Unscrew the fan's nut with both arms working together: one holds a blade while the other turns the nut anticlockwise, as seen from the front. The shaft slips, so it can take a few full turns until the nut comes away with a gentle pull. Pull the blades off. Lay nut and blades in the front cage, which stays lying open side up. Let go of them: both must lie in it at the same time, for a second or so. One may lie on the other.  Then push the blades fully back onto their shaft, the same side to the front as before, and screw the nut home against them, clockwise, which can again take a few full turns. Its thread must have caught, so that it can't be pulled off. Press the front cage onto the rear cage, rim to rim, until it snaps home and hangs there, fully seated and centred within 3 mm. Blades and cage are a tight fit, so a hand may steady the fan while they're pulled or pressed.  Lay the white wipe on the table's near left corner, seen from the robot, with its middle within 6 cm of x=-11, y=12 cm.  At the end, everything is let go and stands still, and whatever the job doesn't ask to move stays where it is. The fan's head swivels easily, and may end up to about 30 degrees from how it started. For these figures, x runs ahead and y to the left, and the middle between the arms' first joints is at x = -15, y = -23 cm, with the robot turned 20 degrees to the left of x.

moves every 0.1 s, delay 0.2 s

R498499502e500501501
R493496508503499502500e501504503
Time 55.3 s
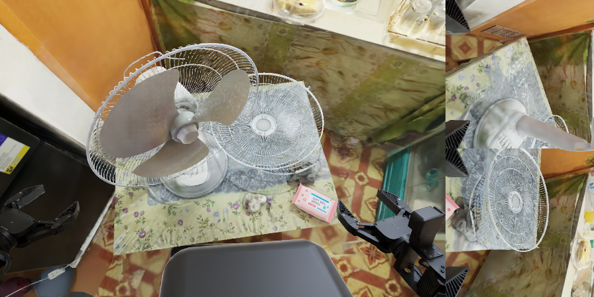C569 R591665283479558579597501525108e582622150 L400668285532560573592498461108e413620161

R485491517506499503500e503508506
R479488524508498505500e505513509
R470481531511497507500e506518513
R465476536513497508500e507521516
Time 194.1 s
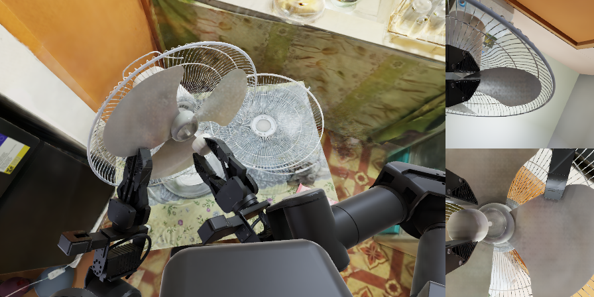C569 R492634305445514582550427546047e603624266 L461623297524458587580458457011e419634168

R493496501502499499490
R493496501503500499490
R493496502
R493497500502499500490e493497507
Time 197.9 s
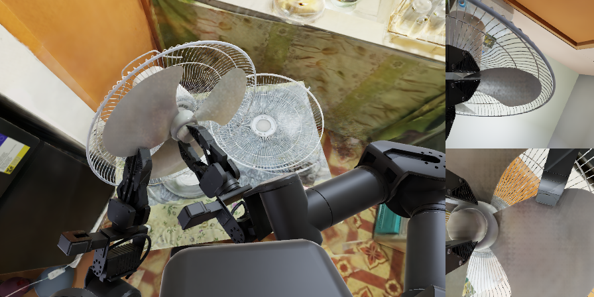C569 R483633312443512582544421542047e595619275 L461623298524458587580458458011e419634168

hold
hold
R500500500500500500519
R500500500500500500519
R500500500500500500516
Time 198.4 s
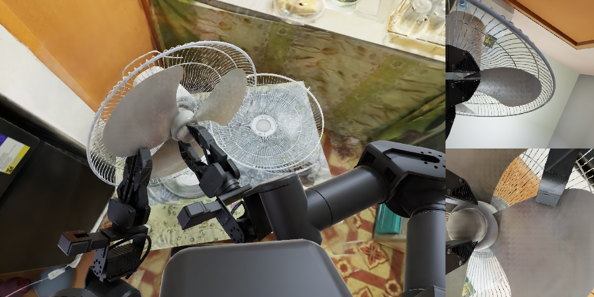C569 R483633312444512582544421542049e595619275 L461623297524458587580458458011e419634168

R500500500500500500506
hold
hold
hold
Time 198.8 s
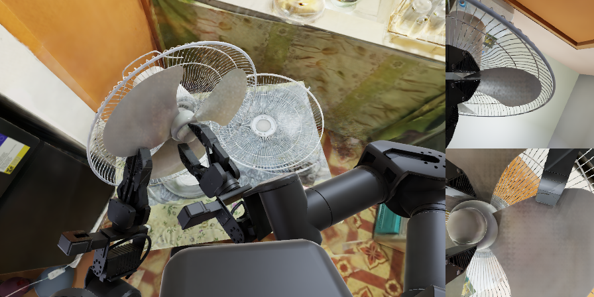C569 R483633312444512582545421542065e595618275 L461623297524458587580458458011e419634168

hold
R501500499498498499500
R502500498496497498500
R504498501498499499468
R503498502501500500468
R503500502501500500476
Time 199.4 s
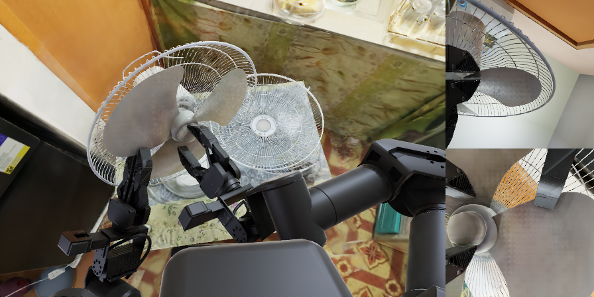C569 R482633311441515580542422546058e596617275 L461623297524458587580458458011e419634168

R502502501500500500488
R502501501499500499488
R502501501499501499488
R501501502
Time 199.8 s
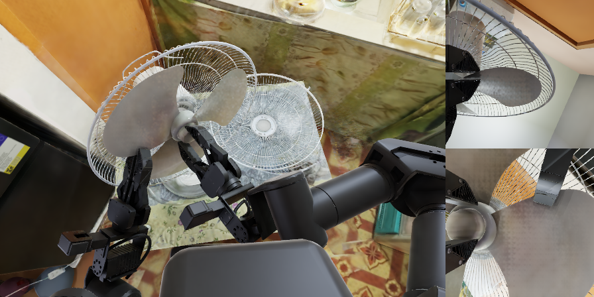C569 R482632312441515579542422546046e596617275 L461623297524458587580458458011e419634168

R500502504
R500502504487504519490
R501502503473507538490
R503503502468509544490
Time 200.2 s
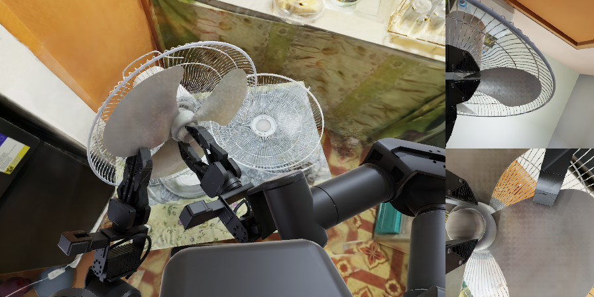C569 R482632312441514579557437553046e599622270 L461623298524458588580458458011e419634168

R503503501467509545490
R502503501467509545490
R502503500467509545490
R501503500467509545490
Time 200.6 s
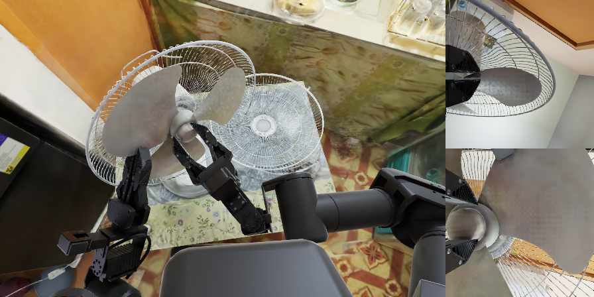C569 R482632312441514580581513557046e602636255 L461623298524458588580458458011e419634168

R500503500467509545490
R499503499468509545490
R499502499468509545490
R498502499467508546490
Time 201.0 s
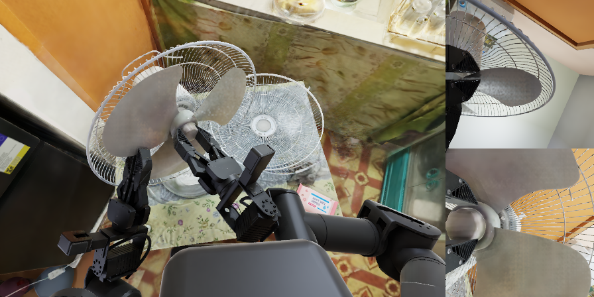C569 R483633312442514580555580525046e596649239 L461623298524458588580458458011e419634168

R498501498467508546490
R498501498467508546490
R498500498468508546490
R498499498481505527520
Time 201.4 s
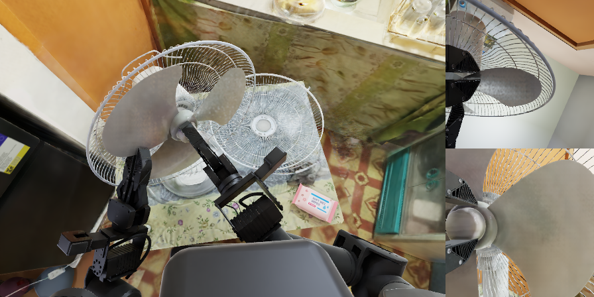C569 R483633313442515580502598483046e586657227 L461623298524458588580458458011e419634168

R498498498494501508520e493502497
R499498499499500502516e501499505
R500498500500500501506
hold
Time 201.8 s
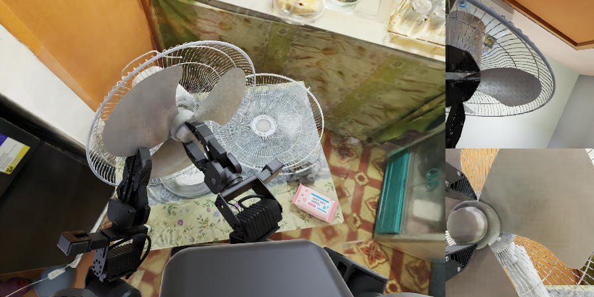C569 R482633312442515580478592467064e579660220 L461623298524458588580458458011e419634168

hold
hold
hold
R502500499
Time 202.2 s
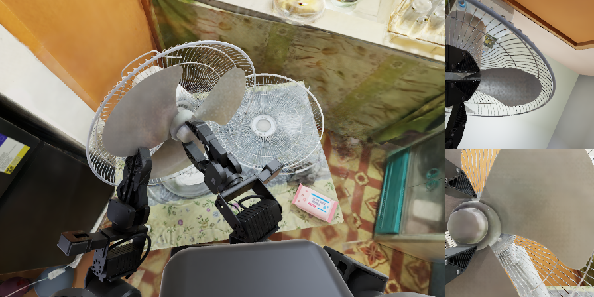C569 R482633312442515580478592467065e579660220 L461623298524458588580458458011e419634168

R503500497
R504500497
R502501498514496481500
R501501499527492461500
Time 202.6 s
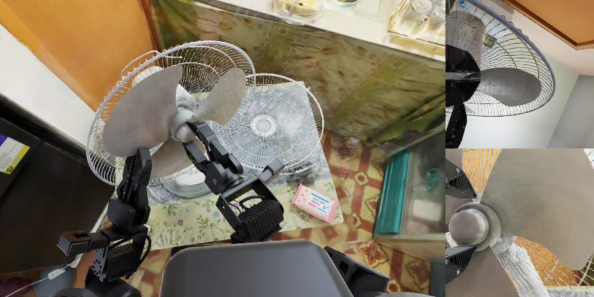C569 R483632311442515580478592467065e583658223 L461623298524458588580458458011e419634168

R499503500531491454500
R499501501532491454500
R500502501532491454500
R501500502533492454500
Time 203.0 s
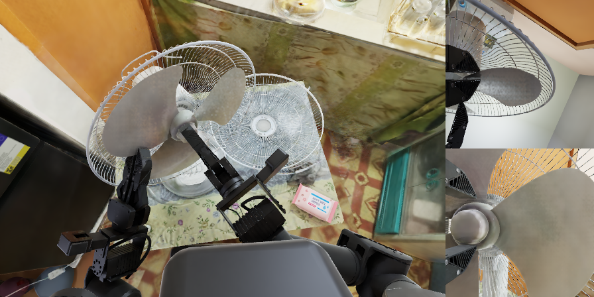C569 R483633311441515580545588516065e595650236 L461623298524458588580458458011e419634168

R500499502533492454500
R500498501532491455500
R500496501533491455500
R500496501533491455500
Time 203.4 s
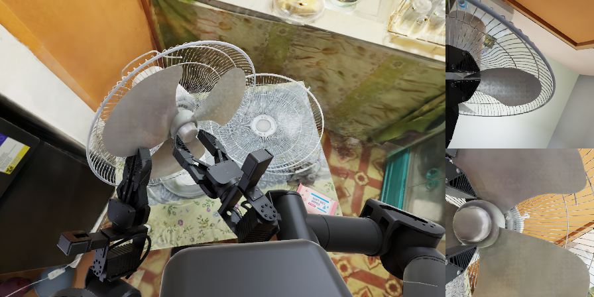C569 R483634311442515580579535551065e602639250 L461623298524458588580458458011e419634168

R500496500532491455500
R500495501533491455500
R497494500533490455500
R495494498532490456500
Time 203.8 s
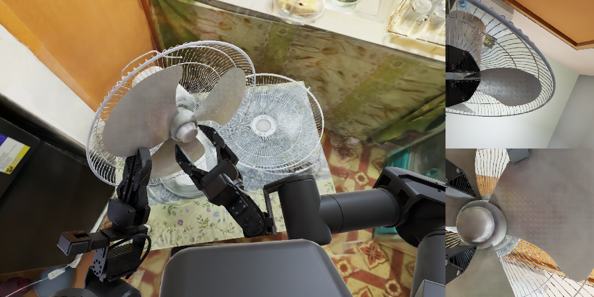C569 R485635312442516580563446556065e602623267 L461623298524458588580458458011e419634168

R495493498519494475468
R494495497506497494468
R497500498501499500476
R498498500501499500490
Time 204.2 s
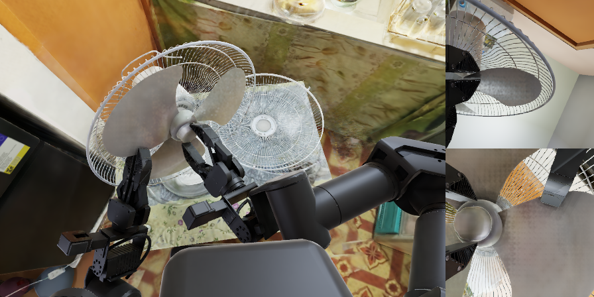C569 R484633311442515580539419544044e597615275 L461623298524458588580458458011e419634168

R498498500500500500490
R498498500500500501490
R498498500487503520490
R498498500473507539490
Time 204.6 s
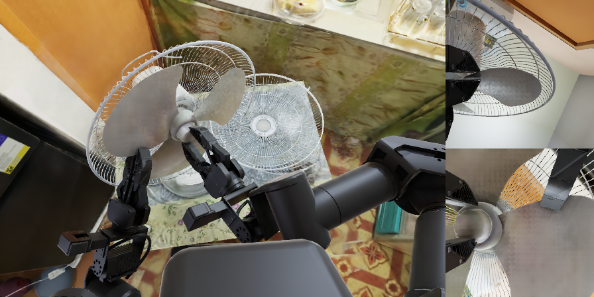C569 R484633311441515580543422546044e599618272 L461623298524458588580458458010e419634168

R501499500468509547490 L502501500
R501498500468509547490
R502498500467509546490
R502498501467509547490
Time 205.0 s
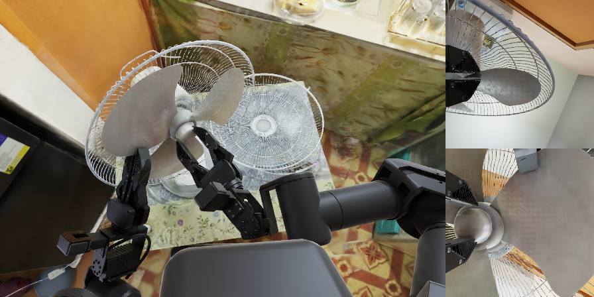C569 R483634311441515579576479561044e604628262 L461623298524458587580458458010e419634168

R502498501468510547490
R502498502468510546490
R502498502468510546490
R502498502468510546490
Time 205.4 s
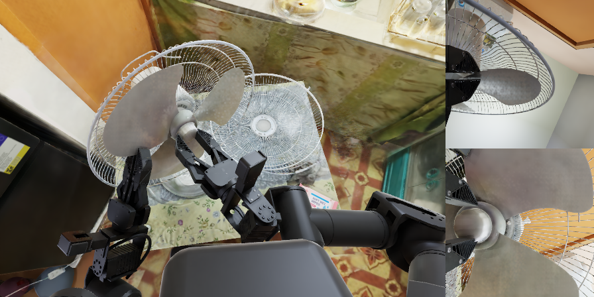C569 R483634311440515579570558542044e601643246 L461623297524458587580458457010e419634168

R502498502467510547490
R503499502467510546490
R503499502468510546490e467520466
R503499502468510546490
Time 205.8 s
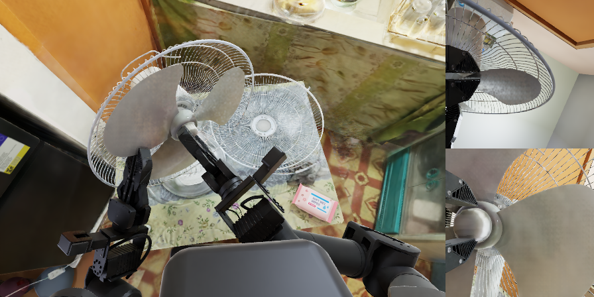C569 R482633310440515579518598495045e591654231 L461623297524458587580458457010e419634168

R504500501481506526490
R505500500494503507490
R504500500
R503500500
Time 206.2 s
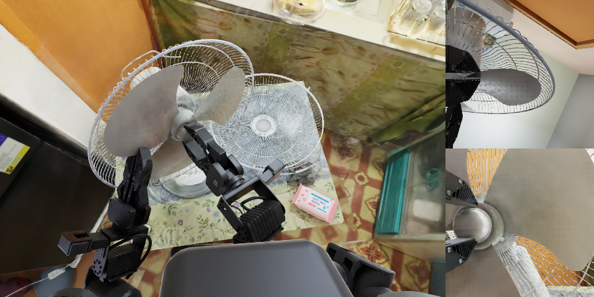C569 R483633310441515579479592467044e583659222 L462623297524458587580458457010e419634168

R503500501 L498501501
R503500501 L498501501
R503500501 L498501501
R503500501 L498501501
R502500501 L498501500
R502500501 L498501500
R503500501 L498501501
R503500501
R501500501 L498501500500500500526
R500500502 L498501500500500500526
R500500502500501501533 L500499500500500500522
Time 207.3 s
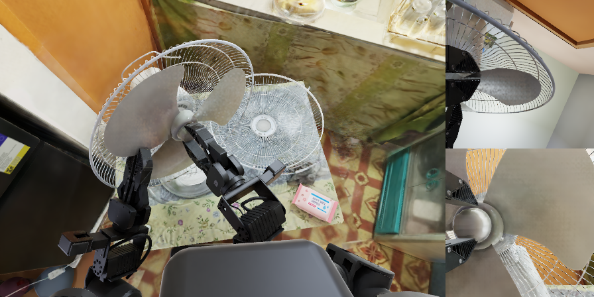C569 R483633310441515579479592467044e582659222 L461623297524458587580458458013e419634168

R500500502500501500533 L502499499500501500509
R499501501500500500526 L502499499
R498500500500500501509
hold
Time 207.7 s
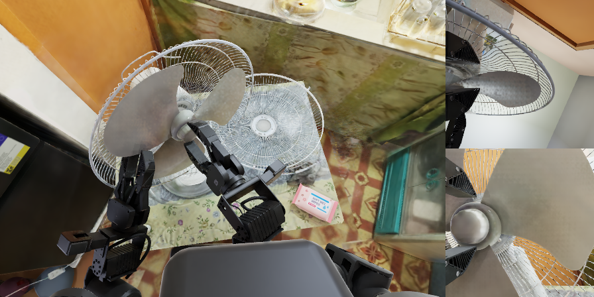C569 R483633311442515580478592467074e582659222 L461623298524458588580458458035e419634168

hold
hold
hold
R501500496501499498511 L500500498
R503500494502499496511 L499501496
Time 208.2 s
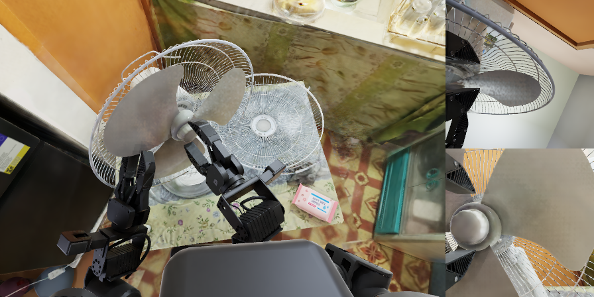C569 R483633311442515580478592467076e582659222 L461623298524458587580458457035e418633168

R506500491504498494509 L498504492
R507500489505498493500 L497507489
R508501488505498492500 L496510488
R507502489505498493522 L496509487
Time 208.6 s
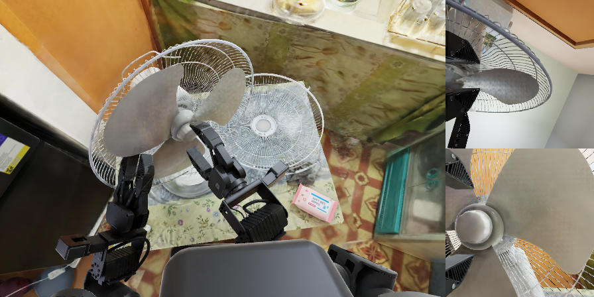C569 R485632308442514580486595473087e586658221 L460624294524457587580458457035e418631166

R507503490505498494522 L497508487
R506503490505499493517 L498508487
R506503490504499493507 L498508487
R505503490504498494500 L498508487
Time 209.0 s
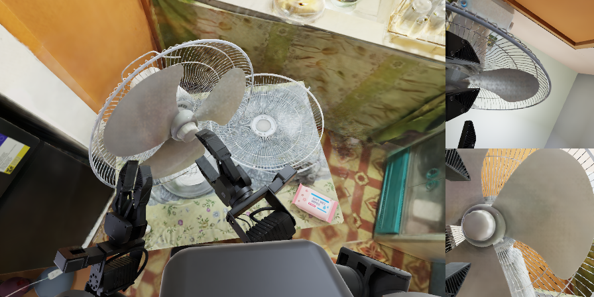C569 R488632304442513580495598480108e592656220 L459626288524457587580458457035e419628163

R507504490505498494500 L500507487500500501500
R507505490505498493500 L503506487500500502500
R506506490505498493500 L504506486499500502500
R506505490506498493500 L503506486499500502500
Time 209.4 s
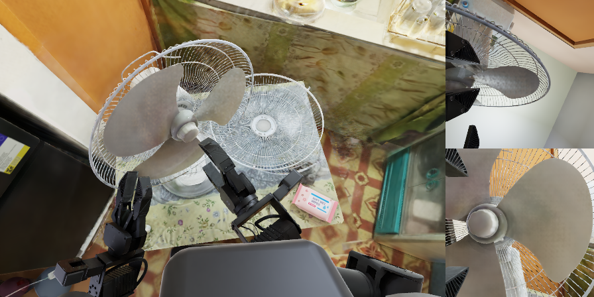C569 R490633301441513580503599486109e597654219 L460628284525457587580459456035e419626161

R505505492504498494500 L502505490
R506505491504498494500 L505505492499502504500
R507505489507497492500 L509504492499503506500
R507507487507497491500 L510504492500504507500
